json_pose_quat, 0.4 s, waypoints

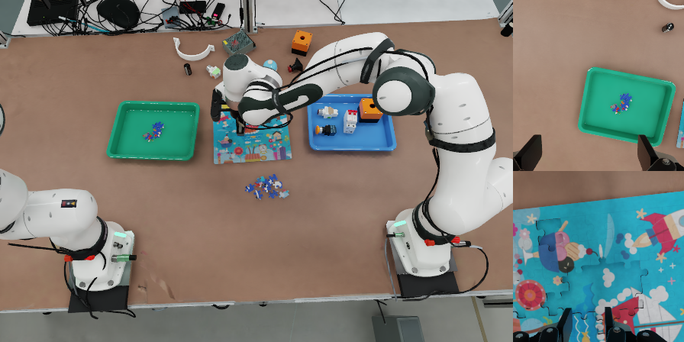R 409 54 45, -2 2 -100, 100 -6 -2, 34. L 530 491 506, 0 4 -100, 10 -99 -4, 90. Camera -233 9 1076, 41 0 -91, -4 -100 -1
{"right": {"position": [0.409, 0.054, 0.045], "rotation": [0.015, -0.728, -0.686, -0.001], "gripper": 0.034}, "left": {"position": [0.530, 0.491, 0.506], "rotation": [0.019, -0.998, -0.051, -0.002], "gripper": 0.090}}

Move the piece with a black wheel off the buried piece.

{"right": {"position": [0.271, -0.014, 0.069], "rotation": [0.001, -0.747, -0.665, 0.001]}}
